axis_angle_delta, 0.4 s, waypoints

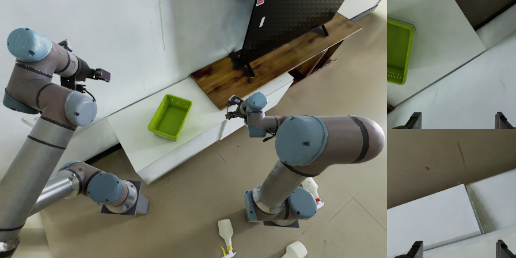R 487 -184 467, 33 11 -94, -31 95 0, 88. L 372 446 843, 48 0 -88, -1 100 -1, 87. Camera -125 44 1411, 47 1 -88, 7 -100 2

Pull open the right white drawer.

right position: 0.4 0.2 -6.9; rotation: -0.54 0.84 0.01 0.2
